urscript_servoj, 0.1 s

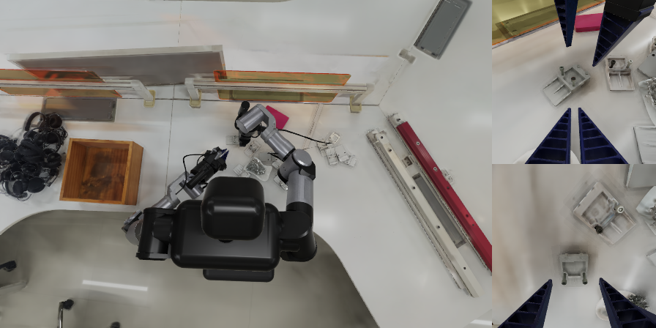R joints -65 -19 48 -59 -60 80 42, 426 -17 67, -1 12 -99, -100 -3 1, 60. L joints -1 33 -39 -105 2 17 72, 361 53 45, 70 -54 -47, -61 -79 0, 11. Camera 65 -55 1385, 17 1 -99, 3 -100 0
servoj([-1.1392, -0.3378, 0.8391, -1.0326, -1.0487, 1.3947, 0.7402]) # right
rq_move(107) # right
servoj([-0.0094, 0.5805, -0.6830, -1.8275, 0.0385, 0.2997, 1.2502]) # left
rq_move(227) # left

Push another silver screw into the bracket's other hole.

halt
